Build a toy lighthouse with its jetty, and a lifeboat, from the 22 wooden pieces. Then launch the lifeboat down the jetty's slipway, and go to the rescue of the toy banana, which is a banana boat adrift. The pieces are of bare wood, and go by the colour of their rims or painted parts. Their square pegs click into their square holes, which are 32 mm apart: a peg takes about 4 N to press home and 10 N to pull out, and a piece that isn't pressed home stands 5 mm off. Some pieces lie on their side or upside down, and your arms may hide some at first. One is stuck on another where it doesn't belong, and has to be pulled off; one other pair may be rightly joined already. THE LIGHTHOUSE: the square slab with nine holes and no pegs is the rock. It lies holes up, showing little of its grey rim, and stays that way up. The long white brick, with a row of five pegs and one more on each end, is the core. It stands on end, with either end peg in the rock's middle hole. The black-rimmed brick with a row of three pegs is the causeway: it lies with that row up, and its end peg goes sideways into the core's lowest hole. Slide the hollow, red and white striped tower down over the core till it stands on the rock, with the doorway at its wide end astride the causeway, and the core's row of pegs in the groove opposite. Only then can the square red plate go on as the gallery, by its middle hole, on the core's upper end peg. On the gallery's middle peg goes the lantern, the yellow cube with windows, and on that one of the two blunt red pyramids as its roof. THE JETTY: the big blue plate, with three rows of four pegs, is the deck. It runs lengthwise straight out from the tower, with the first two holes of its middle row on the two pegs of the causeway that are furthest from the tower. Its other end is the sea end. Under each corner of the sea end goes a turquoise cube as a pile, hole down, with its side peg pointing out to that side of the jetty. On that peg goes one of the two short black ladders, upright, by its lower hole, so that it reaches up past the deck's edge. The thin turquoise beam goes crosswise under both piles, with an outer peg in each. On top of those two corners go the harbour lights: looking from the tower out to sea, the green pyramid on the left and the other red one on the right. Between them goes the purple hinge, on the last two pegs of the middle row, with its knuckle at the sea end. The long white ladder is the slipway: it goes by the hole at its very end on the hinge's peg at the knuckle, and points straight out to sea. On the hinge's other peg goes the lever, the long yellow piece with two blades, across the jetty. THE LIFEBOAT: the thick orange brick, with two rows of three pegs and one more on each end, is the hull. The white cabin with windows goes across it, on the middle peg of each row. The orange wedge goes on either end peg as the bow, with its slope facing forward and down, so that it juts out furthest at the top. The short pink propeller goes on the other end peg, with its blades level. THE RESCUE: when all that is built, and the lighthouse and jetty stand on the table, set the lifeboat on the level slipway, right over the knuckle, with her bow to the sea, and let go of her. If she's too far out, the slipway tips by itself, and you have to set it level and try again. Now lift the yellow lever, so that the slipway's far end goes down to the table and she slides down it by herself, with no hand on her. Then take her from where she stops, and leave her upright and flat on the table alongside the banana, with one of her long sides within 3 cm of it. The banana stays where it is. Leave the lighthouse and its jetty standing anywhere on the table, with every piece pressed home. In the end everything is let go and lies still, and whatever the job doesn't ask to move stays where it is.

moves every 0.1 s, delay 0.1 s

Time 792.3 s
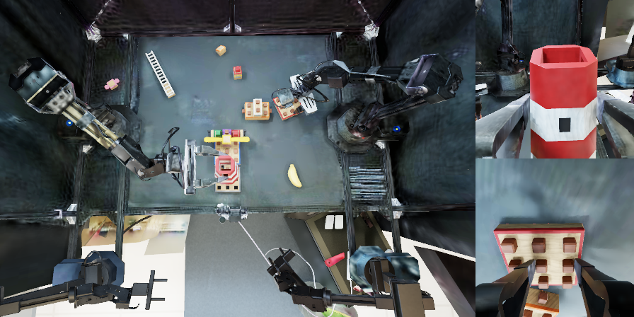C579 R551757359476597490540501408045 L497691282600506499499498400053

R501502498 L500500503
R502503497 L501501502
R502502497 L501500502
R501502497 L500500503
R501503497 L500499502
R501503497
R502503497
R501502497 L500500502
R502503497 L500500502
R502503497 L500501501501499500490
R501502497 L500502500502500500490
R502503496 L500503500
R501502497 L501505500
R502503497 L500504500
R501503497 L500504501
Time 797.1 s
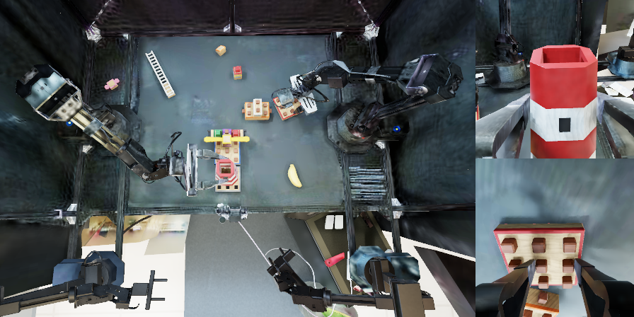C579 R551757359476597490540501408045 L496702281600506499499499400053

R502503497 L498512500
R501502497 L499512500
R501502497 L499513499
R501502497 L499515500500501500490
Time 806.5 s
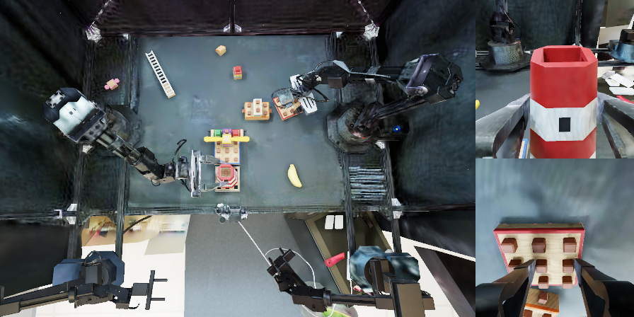C579 R551757359476597490540501408045 L496722281600504498498497400053

R501502498 L501509500502497502490
R501502497 L499512502502497503490
R501502497 L500513504501498503504
R502503497 L501516504502500503500
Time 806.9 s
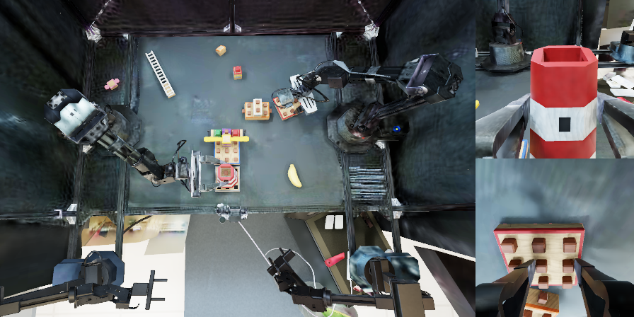C579 R551757359476597490540501408045 L496722281600503500500497400053

R501502497 L500517502502501503490
R501502497 L500519503502500503490
R502503497 L500521503502500504504
R501503497 L500520503502500505500
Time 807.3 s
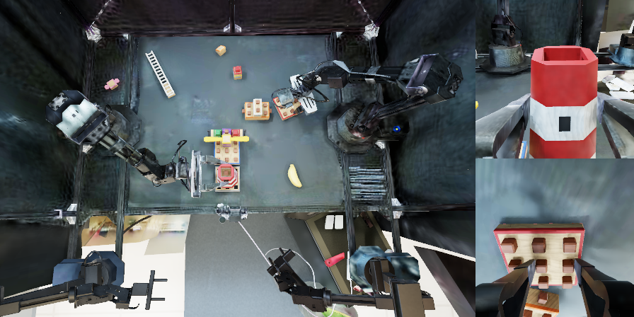C579 R551757359476597490540501408045 L496722281600501499499496400053

R501502498 L500520502502500505490
R501502498 L499520503502500505490
R501502497 L499520502502500506504
R501502497 L500521503503500506500
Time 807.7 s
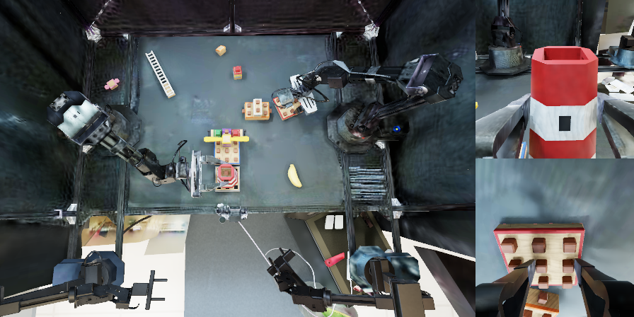C579 R551757359476597490540501408045 L496722281600500499499496400053

R501502497 L500521503503500506490
R501502498 L499520503503500506490
R501502498 L499520503502500506504
R501502497 L500520503503500506500
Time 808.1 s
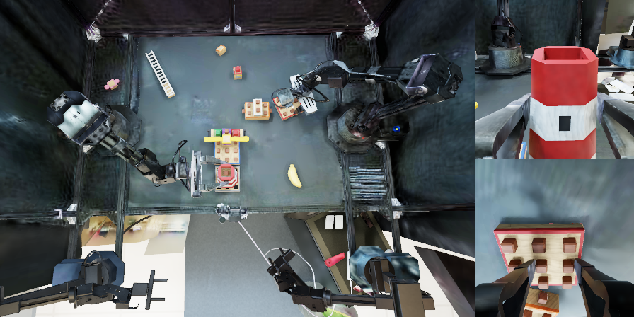C579 R551757359476597490540501408045 L496722281600500499499496400053

R502502497 L500519502503500506490
R501502498 L499520503502500506490
R502503497 L499519503502500506504
R501503497 L499520502502500506500
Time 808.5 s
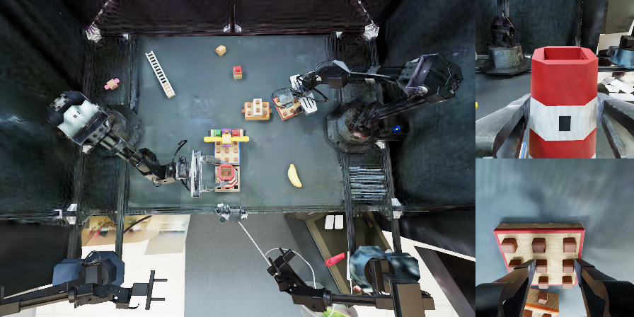C579 R551757359476597490540501408045 L496722281600500499499496400053

R501502497 L500510504503500503506
R501502497 L499502504504500499500
R501502498 L500500505503500499500
R501503497 L501500504501500499500
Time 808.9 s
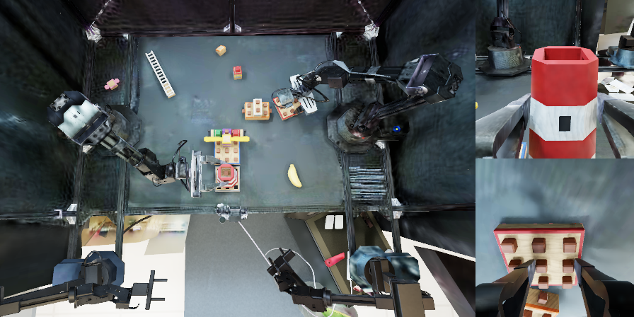C579 R551757359476597490540501408045 L496722281600499498498497400053

R501502496 L502503505501500499500
R501502497 L501507505502501500500
R502503497 L501508504502502500500
R501502498 L502508505502503500500
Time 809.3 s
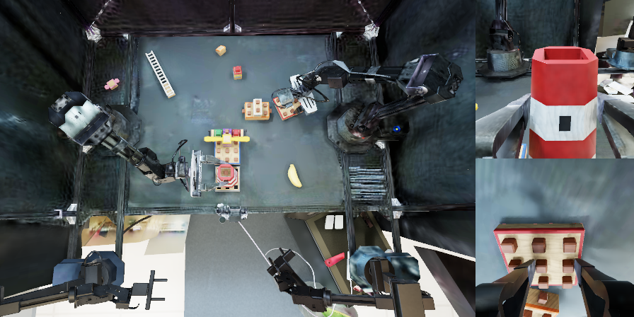C579 R551757359476597490540501408045 L496722281600497496496497400053

R501502497 L501507502502501501500
R502502497 L500507501502498503500
R501502497 L501508501502496502500
R501503497 L501508501502494502500
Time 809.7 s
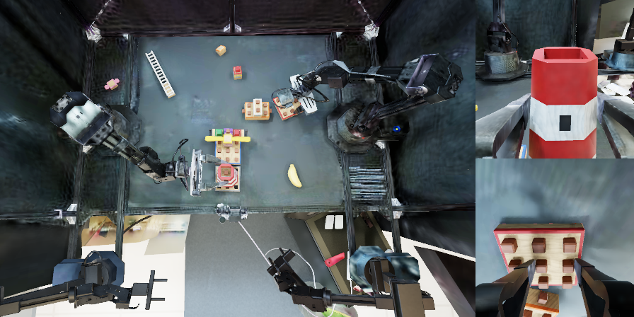C579 R551757359476597490540501408045 L496722281600496496496497400053

R502503497 L500509502502493502500
R501502498 L500509503502493504500
R501502497 L499507504502496505500
R502502497 L499505504502499505500
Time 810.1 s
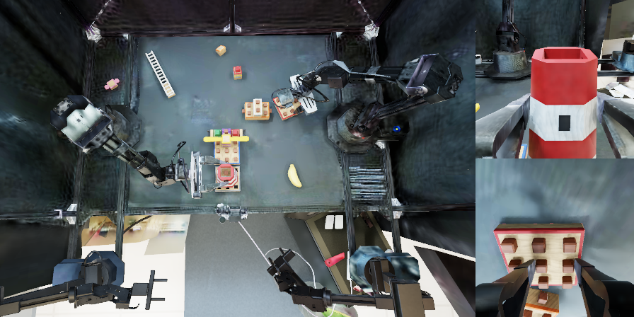C579 R551757359476597490540501408045 L496722281600497502502497400053

R501503497 L499505505501502505500
R501502498 L500504503501504503500
R502502497 L500506504501506502500
R501503497 L500505503501507502500
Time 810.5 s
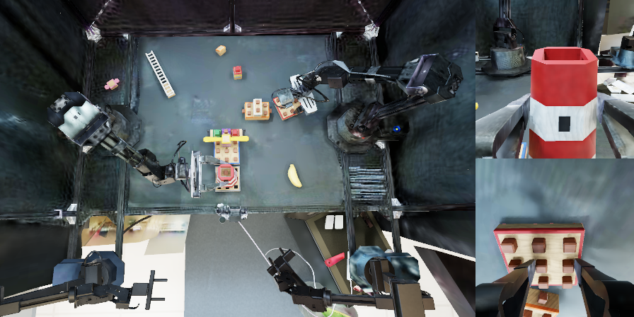C579 R551757359476597490540501408045 L496722281600499498498496400053

R501502498 L500508502502502501500
R502503497 L500510500502497501500
R501502497 L500510498502497501500
R502502497 L500512499
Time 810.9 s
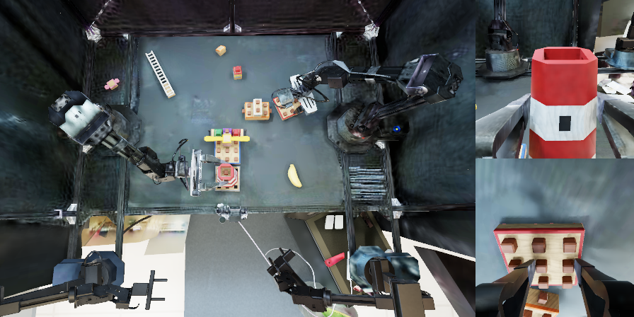C579 R551757359476597490540501408045 L496722281600497497497496400053

R501503497 L500511498
R500502498 L500511499502500503500
R501502496 L500511499501500503500
R502502497 L500511499502500503500
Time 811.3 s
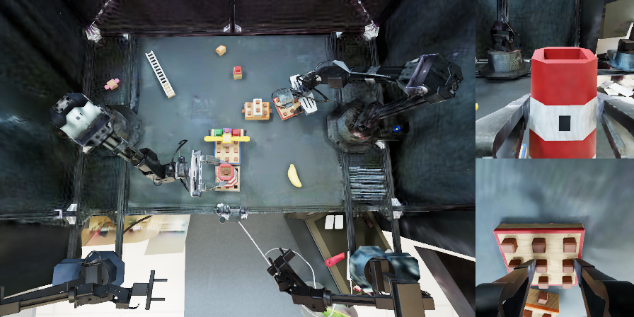C579 R551757359476597490540501408045 L496722281600497498498496400053

R502503497 L499511498502500503500
R502503498 L500511498502500503500
R501502497 L500512499502500503500
R501502497 L500511499502500503500
R501502497 L500510498501500503500
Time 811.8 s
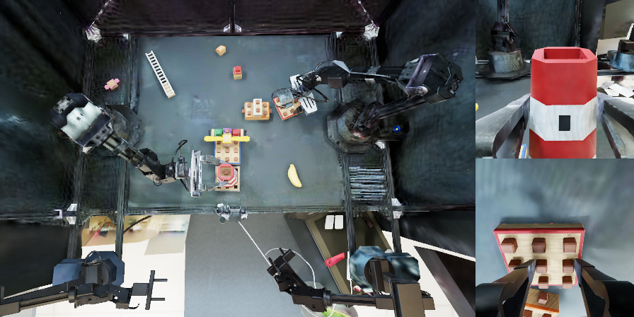C579 R551757359476597490540501408045 L496722281600496498498496400053

R501502497 L500510499502500503500
R501502497 L500512498502501504500
R501502497 L500511499502500504500
R501502497 L500511498501500504500
R501502497 L500510499501500503500
R501502497 L500511499502500503500
R502503497 L500511499502501504500
R501502498 L500512499502500504500
R501502497 L501503501502500502514
R502502497 L501495502502499500500
R501503497 L501493503501499499496
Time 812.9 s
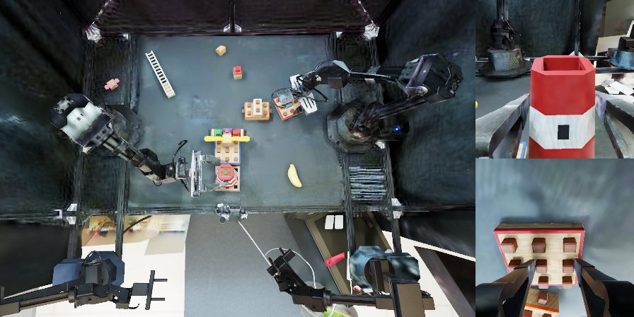C579 R551757359476597490540501408045 L496723281600498498498498400064

R501502498 L502492502500499499493
R501502497 L501494502500499499495
R501502498 L501492502
R501502497 L501496501
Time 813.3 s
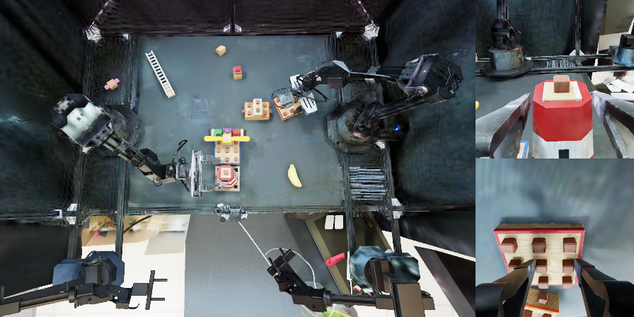C579 R551757359476597490540501408045 L496723281600498498498499400055

R501502497 L501500501499500499500
R502503497 L500500501499501500500
R501502497 L500500501499503501500
R502503497 L500500502500504501500
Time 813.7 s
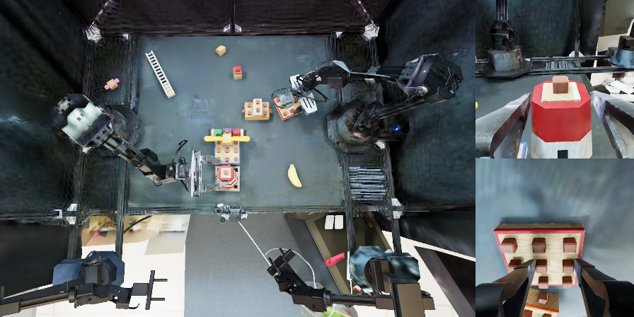C579 R551757359476597490540501408045 L496724281600498497497498400055

R501501498 L500499502500503501500
R501502497 L501498502500499499500
R502502497 L500498500499496498500
R501502497 L500498498500495498500
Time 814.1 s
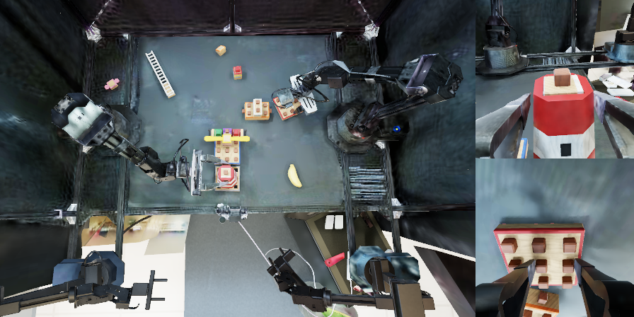C579 R551757359476597490540501408045 L496725281600499496496499400055

R501503497 L501499498500494500500
R501502497 L502498499500495501500
R501502497 L501499498499497501500
R501503497 L501499500499499499500
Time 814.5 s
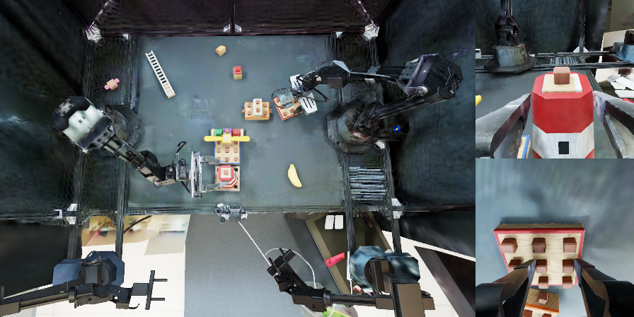C579 R551757359476597490540501408045 L496725282600500502502499400055

R501502497 L501499500499502498500
R501502498 L502498501499503498500
R501502497 L502496502499503499500
R501502497 L501501504
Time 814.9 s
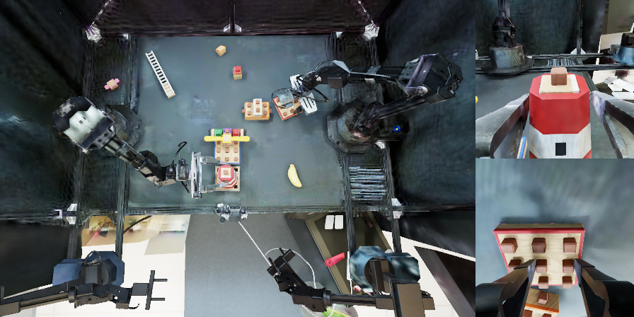C579 R551757359476597490540501408045 L496725281600498499499499400055

R502503497 L500503503500500501500
R501502498 L500503503
R501502497 L500504503
R501502498 L500504502
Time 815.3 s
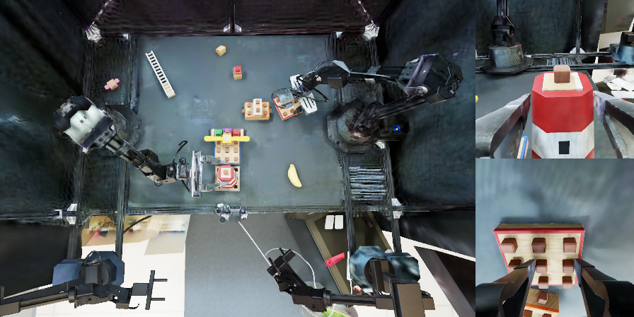C579 R551757359476597490540501408045 L496726281600499499499498400055

R501502497 L500502502
R501502497 L501501503
R501502497 L501500503
R501502498 L500500502
R501502497 L500500502
R501502498 L500502501
R501502497
R501502497
R502503497 L500500502
R502503497
R501502498 L500500502
R501502497 L500501502
R502503497 L501500503
R501502497
R501502498 L500501502
R501502497
R500489499500500500490 L500500501500500501510
R498476501 L500501502501500501510
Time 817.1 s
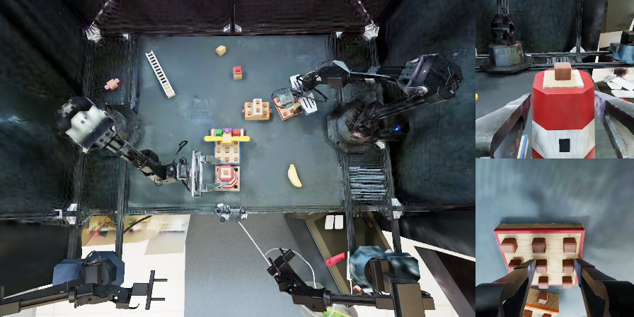C579 R552756358477597490540500408045 L496726281600499499499498400059

R487467501 L501500501500500501506
R475462503500500501490
R472466503
R469467503 L500498502
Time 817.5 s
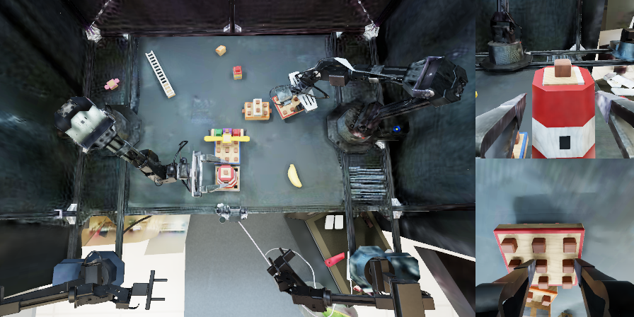C579 R548747357479597488540497409045 L496727281600500499499498400064

R467469502 L500498502
R464468502 L501498501
R463466499500500502490 L497496501
R465466498 L493496501499499498500
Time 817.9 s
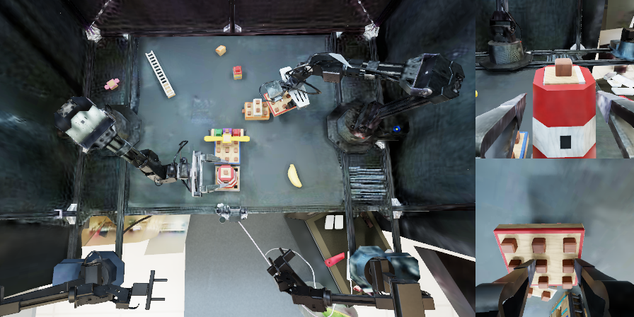C579 R538738356480597488540497409045 L496727282600501499499498400064

R465465497500501501490 L490494501
R465464496 L487494498
R466464493 L487495497
R467464493501501502490 L486496497
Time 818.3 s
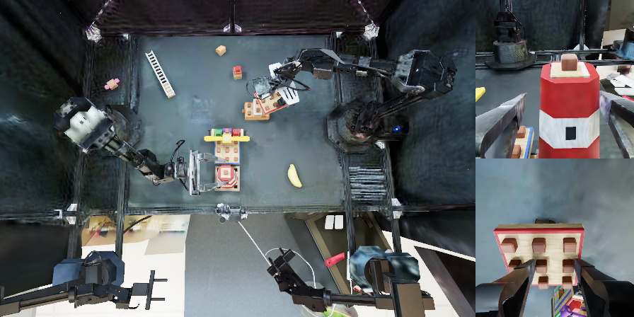C579 R528729354481597487539495408045 L493727283600499500500499400064

R468463491502501502490 L486496498
R468462489502502502490 L486496499
R469462488501502502490 L487496498
R471461486501502502490 L483497497
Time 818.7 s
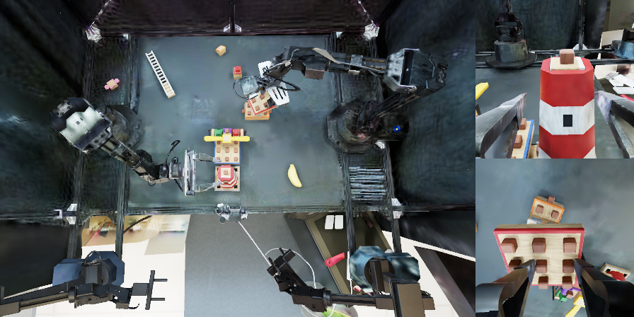C579 R519719349483598488537495407045 L489728283600499500500498400064

R471460485502502502490 L479497497
R473462484502502503490 L477496497
R471458478502503503490 L471482501500501500500
R468454472502505503490 L464469506501500501500
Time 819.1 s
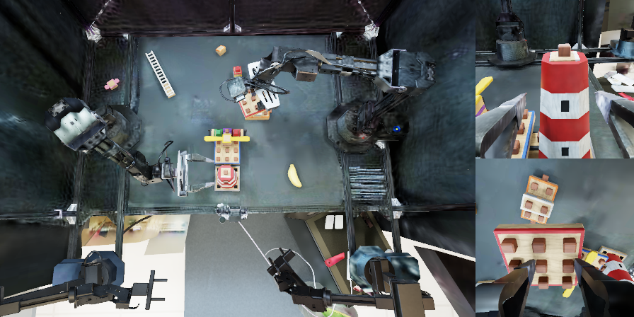C579 R510709343484598490534496406045 L482726283600499500500498400064

R470459467502506503490 L463464511500499502500
R473466466502505504490 L466469513500499503500
R476472470502505503490 L471475514500500503500
R477477469502506504490 L474479516500500505500
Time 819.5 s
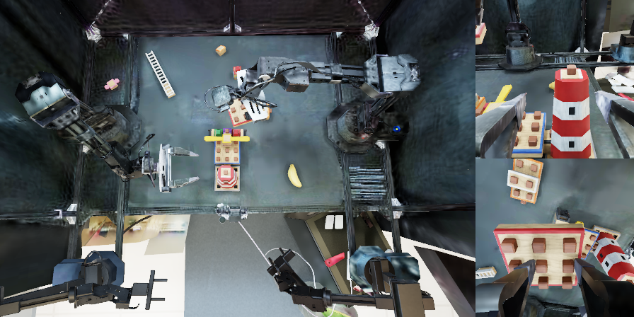C579 R502701331484598493528498404045 L470714287600501502502499400064

R478482468501507504490 L475481518500500507500
R479484466501505505490 L476485517500501508500
R481486467501506505490 L481486512499503509500
R483487464501506505490 L485487508499504510500
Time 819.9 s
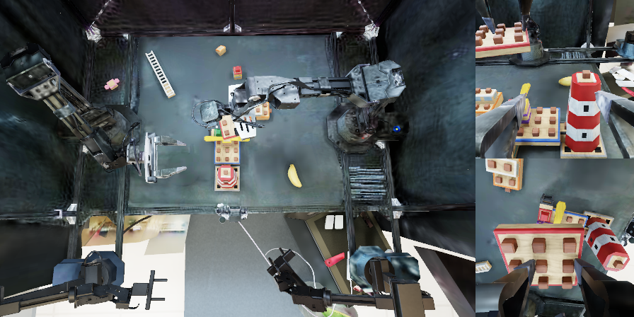C579 R496700319483599496520499402045 L462707294600509503503499400064

R483489464500506506490 L488487505498504510500
R485488464500506506490 L493483497498508509500
R487488463500506507490 L498478490497511507500
R488490464500505506490 L502475487496511505500
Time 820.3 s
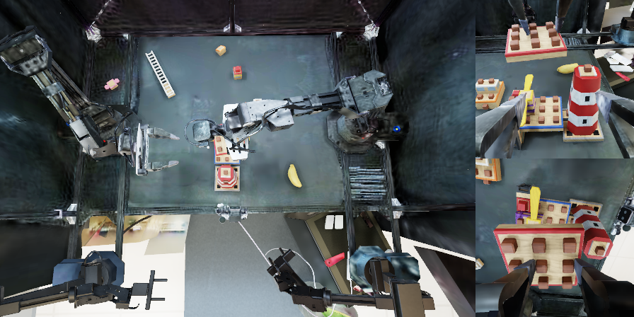C579 R491701306482598498513500401045 L458703295598520495495497400064

R490489462499505507490 L514484481496510503500
R491489463499506507490 L525493474497510501500
R492488464499506507490 L530499472500509500500
R494493471499504506490 L528505476501507501500
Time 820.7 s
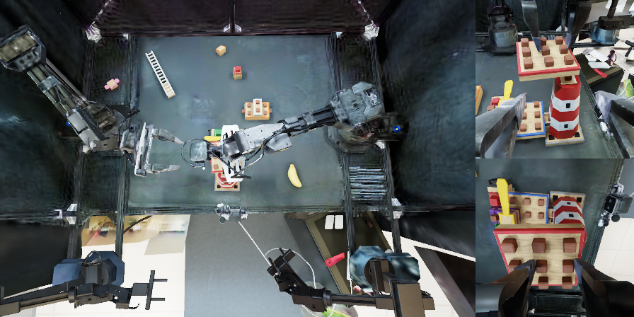C579 R489703292479598500506501400045 L463700289596523484485492401064

R496492481499503506490 L523508480501506502500
R496492490499503506490 L519510485501504502500
R496491494499503505490 L516509487501503501500
R497492496499502504490 L514506488501503501500
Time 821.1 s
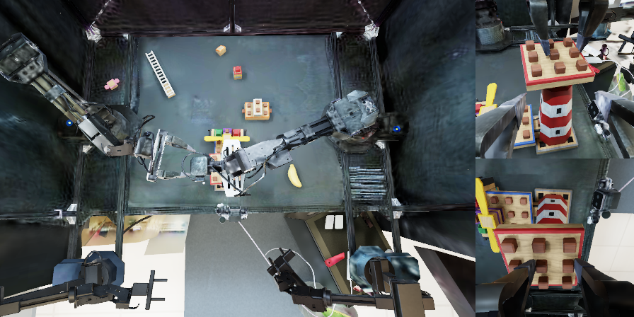C579 R489705286477597500503501400045 L469705285594527480481492402064

R498492495499501504490 L512506491
R498490495499501505490 L511502492
R499489498499501504490 L509501493500501500500
R498491499498501504490 L506499494
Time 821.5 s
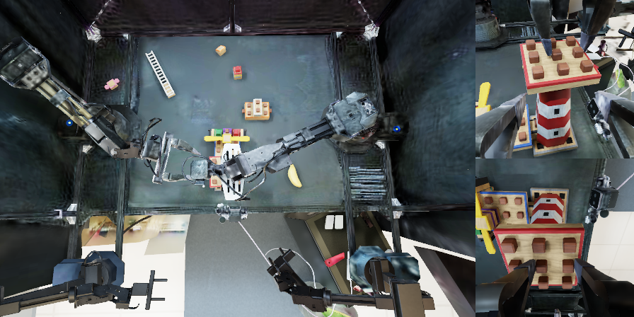C579 R489707284476597500503501400045 L471708284594528479480493402064

R499494502499501504490 L504497495
R499495502499501505490 L504497495
R500490502498501505490 L504496495
R500484503498501505490 L504497496
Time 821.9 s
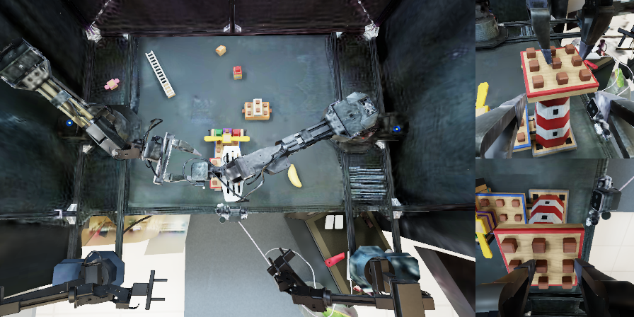C579 R489710284476597500502501400045 L471708283593528478480493402064

R500483503498500504490 L504497496
R501483502498500504490 L504496496
R500483503499501504490 L503496495
R499484503499501504490 L503496496
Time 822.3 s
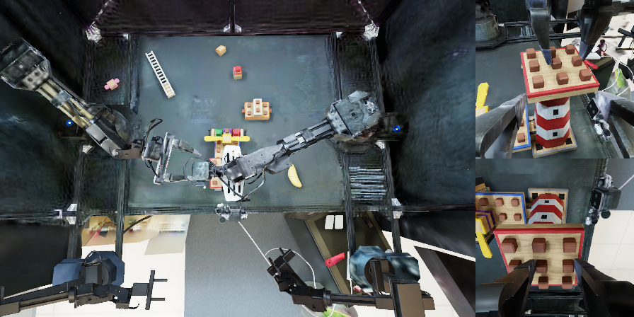C579 R489710284476597500502501400045 L472708284594528478480493402064

R500482502498500504490 L504497496
R500483503499501503490 L503497496
R500484503499501503490 L503496496
R499484503499501504490 L503497496
R499484502498501504490 L503497496
R499484502498501504490 L503497495
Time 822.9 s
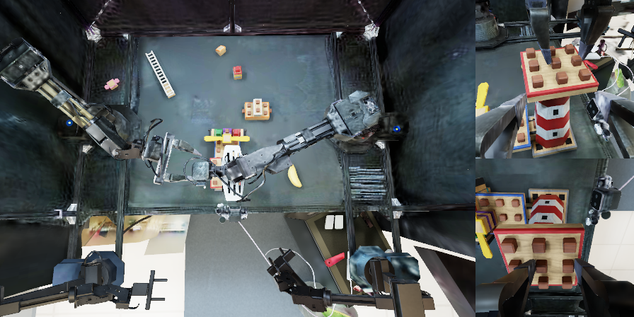C579 R489710284476597500502501400045 L472708284594528478480493402064

R499484502498500504490 L503497496
R500483501498500503490 L503497495
R500484503499500503490 L503497496
R499483503499501504490 L504496496
R499483502499500504490 L504496496
R499483502498501504490 L503497495
R500483501498500503490 L503496496
R499483502498500504490 L504496497
R499483503499501504490 L503497496
R499483502499501504490 L504496496
R499484502499500504490 L503496496
R499484502499500504490 L503496496
R499484502498501503490 L503497496
R499484502498501503490 L503498496
R500485501498500503490 L503497496
R499484502499500504490 L504496496
R499484503499501504490 L503496496
R499483502498501504490 L503496496
R500483502498501503490 L503497496
R499484503499501503490 L503497496
R499483503499500504490 L503496496
R498483502498500504490 L503497496
R499483502498501504490 L503496496
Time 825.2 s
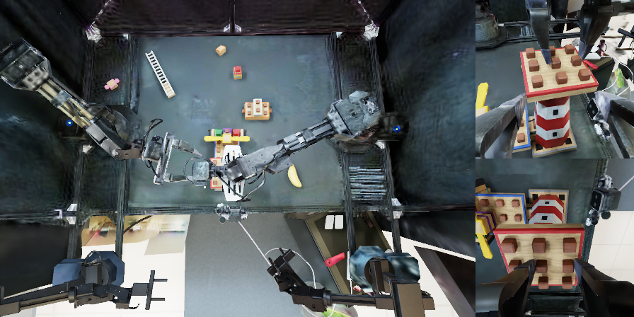C579 R489710284476597500502501400045 L472708283593528478480493402064

R499484502498501504490 L503496496
R498483501499500504490 L503496496
R497483503499500503490 L503497496
R496478505498502505490 L503496496
R494476509497505507490 L503496495
R495476509498505507490 L503497496
R496477508498503507490 L502497495
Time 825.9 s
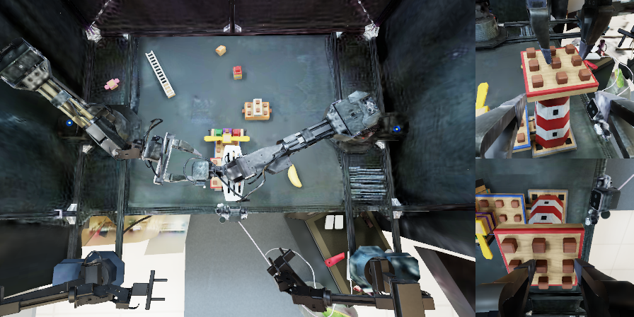C579 R489710284476597500500500400045 L472708283593528478480493402064

R497479508498502506490 L503496495
R498479507498502505490 L503496496
R498480507498502505490 L503498496
R498480507498502505490 L503496496
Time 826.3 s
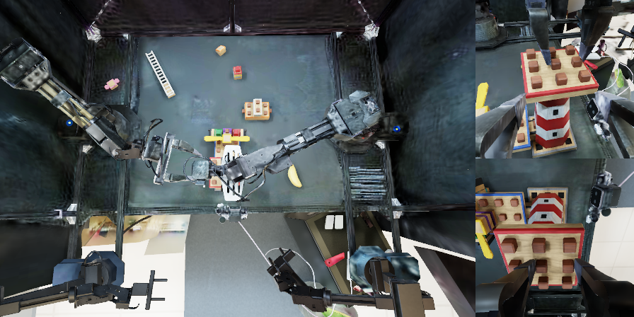C579 R489710284475597500500500400045 L472708283593528478480493402064

R498480508498502505490 L503497496
R498481507498502505490 L503498496
R498481508499502505490 L503497496
R498480507498502505490 L503497496
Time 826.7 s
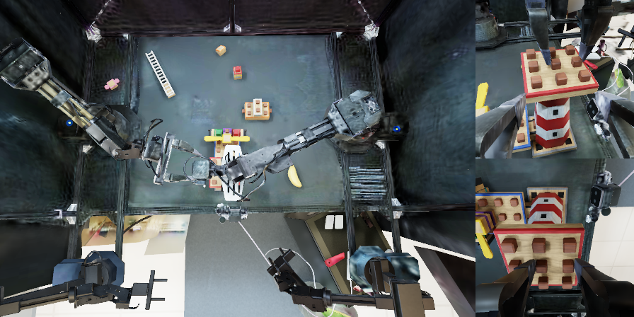C579 R489710284474597500499500400045 L472708283593528478480493402064

R497480507499502505490 L504496496
R498480507498502504490 L503498496
R498481506498501504490 L503497496
R498480507498502504490 L504496496
R497481507498502504490 L504496496
R497482507499502504490 L503497496
R498480505498501505490 L503498496
R498481507498502504490 L503497496
R498480506498501505490 L503497496
R498481507499502504490 L503497496
R497479506498502505490 L503498496
R497481507498502504490 L503496496
R497480506498501505490 L503497497
R497480507498502505490 L503497496
R500500500500500500490 L503497496
R500500500 L503498496
R499498500 L503496497
R499498502 L503498496
R500498502 L503496496
R499494502 L503497496
R499492502 L503497496
R498486503500501502490 L503497496
R497481507499502504490 L503497496
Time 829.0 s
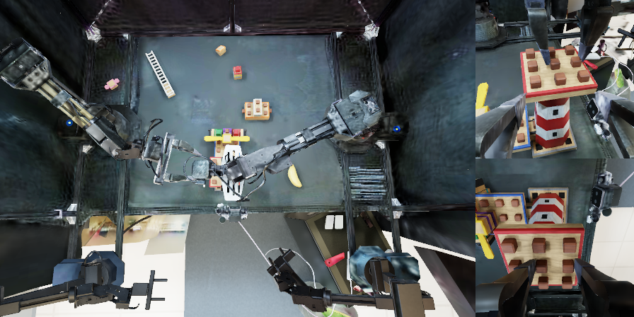C579 R489710284476597501499501400045 L472708283593528478480493402064

R497481506499502504490 L503497496
R496481505499502505490 L503498496
R498483503498501504490 L503497496
R498486504499501504490 L503497497
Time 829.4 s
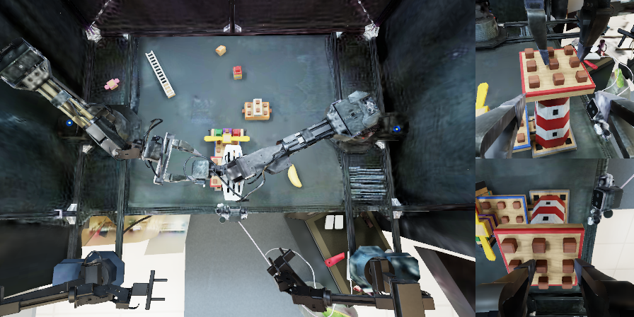C579 R489710285476597502498501400045 L472708283593528478480493402064

R497486503499501504490 L503496497
R498486504498501504490 L503496496
R498486504499501504490 L503496496
R497486505499501504490 L503497495
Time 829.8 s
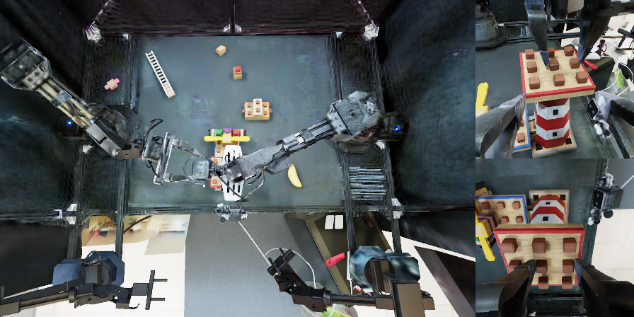C579 R489711285476597502499501400045 L472708283593528478480493402064

R498484504499501504490 L503496496
R498484504499501504490 L503496496
R498484504499501504490 L503497496
R498484505499501504490 L503497496
R497485504499501504490 L503496496
R497485505499501504490 L503497496
R498483504498501504490 L503497496
R498483504499501504490 L503497495
R498483504498501504490 L503496496
R498484505499501504490 L503497496
R498484504499501504490 L503496496
R498484504499501504490 L503498496
R497485505499501504490 L503498495
R497483504499501505490 L503496496
R498484504499501504490 L503498496
R498483504498501504490 L503496496
R498483505498501504490 L503497496
R498483504499501504490 L503496495
R497483504499501504490 L503496496
R498483504499501504490 L503496496
R498483505499501504490 L504496497
R498482504498501505490 L503497496
R497483504499501505490 L503495496
R498483504499501504490 L503498496
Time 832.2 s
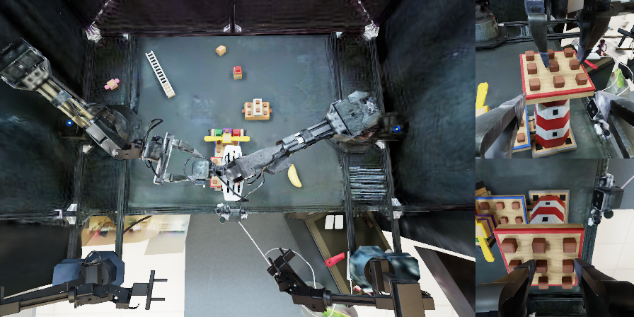C579 R489712285476597502499501400045 L472708283593528478480493402064

R498483504499501504490 L504497497
R498482504499501504490 L503497497
R498483504498502504490 L503497496
R497482504498501504490 L503497496
R498483504499501504490 L503497497
R498482504499501504490 L503496496
R498483503498501504490 L503497496
R498482504498501504490 L503497496
R499491502498500504490 L503496496
R500500501498500504490 L503497496
R501503500499500503490 L503496496
R501501502499501502490 L503497496
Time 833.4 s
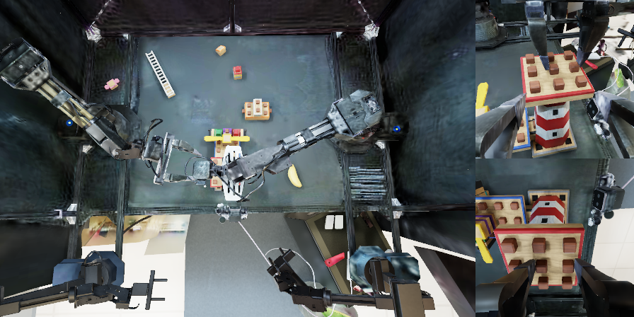C579 R489713285474597501499500400045 L472708283593528478480493402064

R500503503500501500490 L504496497
R501506503 L503495496
R500505503 L503497497
R500505505499501498490 L503497495
